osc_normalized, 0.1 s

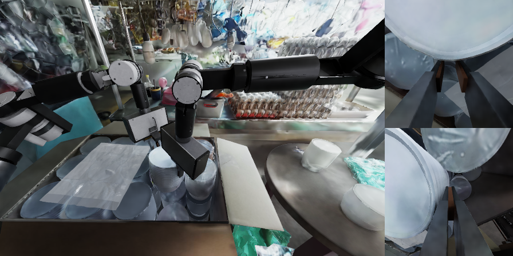R 403 37 87, 11 11 -99, -71 -68 -16, 0. L 512 142 87, -11 -11 -99, -69 72 0, 17. Base. Camera 128 -2 450, 83 0 -55, 0 -100 0

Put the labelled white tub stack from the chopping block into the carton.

[0.004, -0.003, -0.028, -0.002, -0.004, -0.002, 1.00, 0.001, -0.001, -0.026, 0.000, 0.000, 0.000, 0.58, 0.000, 0.000, 0.000]
